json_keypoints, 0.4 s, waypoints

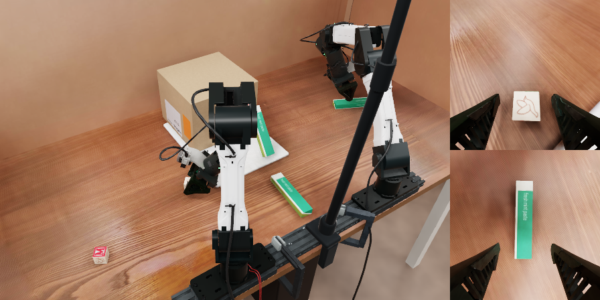R 397 -476 66, -18 -39 -90, -92 39 2, 80. L 319 201 23, 39 57 -72, 80 -60 -4, 70. Camera -428 527 844, 65 -39 -65, -52 -86 -1
{"right": {"points": [419.0, -429.3, 175.0, 443.4, -495.3, 65.6, 351.1, -455.8, 67.3]}, "left": {"points": [272.1, 132.5, 109.8, 354.6, 174.4, 21.2, 282.9, 228.1, 25.2]}}

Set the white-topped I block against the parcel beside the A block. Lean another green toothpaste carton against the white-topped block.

{"right": {"points": [419.8, -434.6, 156.1, 444.1, -500.4, 46.6, 351.7, -461.0, 48.5]}, "left": {"points": [271.7, 130.6, 149.7, 353.6, 163.9, 57.1, 291.7, 227.5, 68.4]}}
